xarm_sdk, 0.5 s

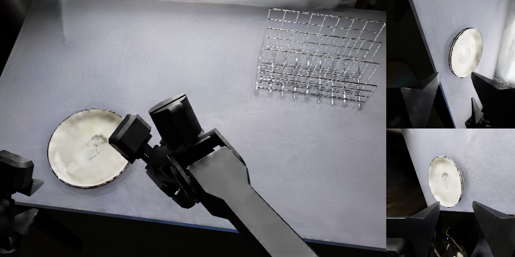R 416 112 120, 31 61 -73, -35 -65 -68, 53. L 340 284 123, 58 -24 -78, 75 -22 63, 51. Camera 152 -2 772, 46 3 -89, 5 -100 -1
right.set_servo_cartesian([416.2, 112.4, 120.1, -137.0, 0.7, -27.5])
right.set_gripper_position(522)
left.set_servo_cartesian([339.5, 283.8, 122.6, 141.2, 3.1, 71.4])
left.set_gripper_position(509)

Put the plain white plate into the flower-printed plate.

right.set_servo_cartesian([416.1, 111.0, 119.5, -137.5, 0.8, -27.7])
right.set_gripper_position(515)
left.set_servo_cartesian([339.8, 283.6, 123.4, 141.1, 3.1, 71.3])
left.set_gripper_position(510)
